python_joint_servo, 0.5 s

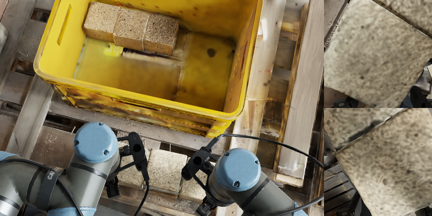R joints -31 -60 -138 -76 95 -4, 220 -129 154, -9 0 -100, 88 -46 -8, 72. L joints -93 -56 -139 -80 91 54, 208 136 154, -9 -1 -100, -84 -54 8, 72. Camera 129 -19 1151, 27 7 -96, 25 -97 0
right.servo_j([-0.541, -1.045, -2.405, -1.335, 1.659, -0.067])
right.gripper.move(0.072)
left.servo_j([-1.622, -0.974, -2.425, -1.402, 1.583, 0.946])
left.gripper.move(0.072)

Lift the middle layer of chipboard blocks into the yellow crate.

right.servo_j([-0.539, -0.997, -2.196, -1.583, 1.661, -0.067])
right.gripper.move(0.071)
left.servo_j([-1.624, -0.936, -2.212, -1.649, 1.579, 0.946])
